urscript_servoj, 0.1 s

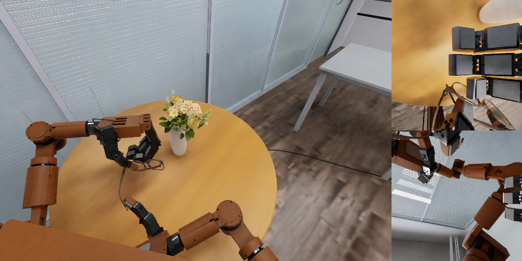R joints 116 -113 -127 -56 78 83 141, 224 267 250, 70 51 51, 71 -41 -57, 114, tips -129 -30 147, -226 -162 111, -203 -195 108, -177 -221 95. L joints -95 -72 -116 104 -98 -91 -138, 387 270 227, -55 -2 -83, 79 -34 -51, 0, tips -137 71 117, -111 79 93, -68 86 98, -47 111 88. Torso joints 576. Base. Head 12 46. Camera 83 12 737, 69 15 -71, 19 -98 -2
servoj([2.0265, -1.9741, -2.2093, -0.9754, 1.3646, 1.4506, 2.4594]) # right
rq_move(0) # right
set_thumb([-0.129, -0.030, 0.147]) # right
set_index([-0.226, -0.162, 0.111]) # right
set_middle([-0.203, -0.195, 0.108]) # right
set_ring([-0.177, -0.221, 0.095]) # right
servoj([-1.6501, -1.2490, -2.0247, 1.8101, -1.7180, -1.5842, -2.4153]) # left
rq_move(255) # left
set_thumb([-0.137, 0.071, 0.117]) # left
set_index([-0.111, 0.079, 0.093]) # left
set_middle([-0.068, 0.086, 0.098]) # left
set_ring([-0.047, 0.111, 0.088]) # left
set_torso([0.576])
set_base([0.000, 0.000, 0.0000])
set_head([0.2008, 0.7991])

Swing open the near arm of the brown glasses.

servoj([2.0606, -1.9971, -2.2929, -0.8996, 1.4287, 1.3657, 2.4362]) # right
set_middle([-0.203, -0.194, 0.109]) # right
set_ring([-0.176, -0.221, 0.095]) # right
set_middle([-0.067, 0.086, 0.098]) # left
set_ring([-0.046, 0.110, 0.087]) # left
set_base([0.000, 0.000, 0.0001])
